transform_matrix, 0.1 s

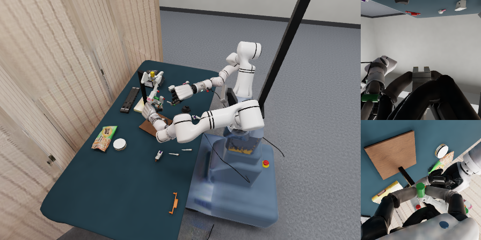R 371 9 232, 65 28 -71, 29 77 57, 12, tips 14 97 113, 5 113 148, -8 77 94, -25 82 78, -43 76 77. L 461 -4 184, -38 -91 -14, 92 -39 2, 23, tips 18 95 115, 44 117 141, 34 76 79, 51 74 70, 61 81 51. Camera 133 785 1053, 15 -63 -76, -97 -24 0
right matrix: -0.704 0.289 0.649 0.371 0.575 0.768 0.282 0.009 -0.417 0.572 -0.707 0.232; gripper: 0.012; thumb: 0.014 0.097 0.113; index: 0.005 0.113 0.148; middle: -0.008 0.077 0.094; ring: -0.025 0.082 0.078; little: -0.043 0.076 0.077
left matrix: 0.076 0.921 -0.381 0.461 0.124 -0.388 -0.913 -0.004 -0.989 0.022 -0.144 0.184; gripper: 0.023; thumb: 0.018 0.095 0.115; index: 0.044 0.117 0.141; middle: 0.034 0.076 0.079; ring: 0.051 0.074 0.070; little: 0.061 0.081 0.051

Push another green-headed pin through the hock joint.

right matrix: -0.704 0.280 0.652 0.379 0.572 0.768 0.288 0.024 -0.421 0.576 -0.701 0.207; gripper: 0.000
left matrix: 0.075 0.921 -0.382 0.461 0.124 -0.389 -0.913 -0.004 -0.989 0.021 -0.143 0.184; gripper: 0.000; thumb: 0.018 0.095 0.116; index: 0.044 0.116 0.141
